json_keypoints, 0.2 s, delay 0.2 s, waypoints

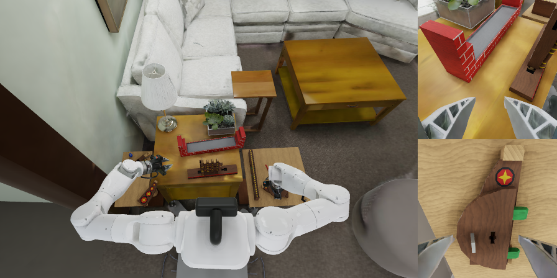R 295 -409 49, -2 -23 -97, 99 -13 1, 83. L 439 265 152, 45 -58 -68, -79 -61 0, 34. Camera -98 8 1389, 50 1 -87, 0 -100 -1
{"right": {"points": [297.2, -381.9, 166.1, 243.6, -402.7, 48.7, 346.1, -416.3, 49.9]}, "left": {"points": [385.1, 334.5, 233.6, 417.5, 248.3, 152.0, 460.3, 281.6, 151.8]}}

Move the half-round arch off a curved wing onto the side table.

{"right": {"points": [295.9, -385.3, 146.8, 269.4, -408.7, 29.6, 317.6, -415.0, 30.0]}, "left": {"points": [385.0, 334.6, 233.2, 418.0, 248.3, 151.9, 460.8, 282.6, 151.3]}}
